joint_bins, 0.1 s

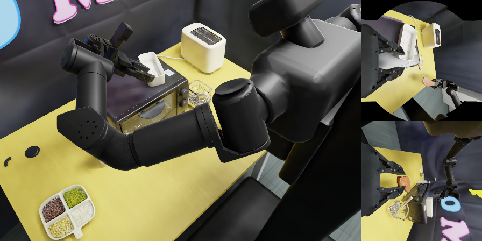R joints 60 -24 -18 -130 -18 -15 59, 192 -140 182, 39 89 -22, 92 -40 -1, 41. L joints 116 129 123 -93 29 21 -81, 460 120 272, -19 -72 -66, -97 23 2, 45. Camera -193 561 927, 48 -44 -76, -68 -74 0

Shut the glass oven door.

128 128 128 128 128 128 128 0 144 110 137 110 155 140 155 109
